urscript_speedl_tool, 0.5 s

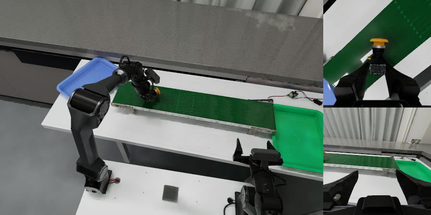R 333 710 327, 14 20 97, 99 -6 -13, 100. L -76 760 592, 21 97 15, 58 0 -81, 35. Camera 866, -1 82 57, 100 1 0

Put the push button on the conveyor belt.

speedl(in_tool([0.000, 0.000, 0.000, 0.00, 0.00, 0.00]), a=5) # right
rq_move(0) # right
speedl(in_tool([-0.004, -0.001, 0.010, 0.00, 0.00, -0.01]), a=5) # left
rq_move(204) # left
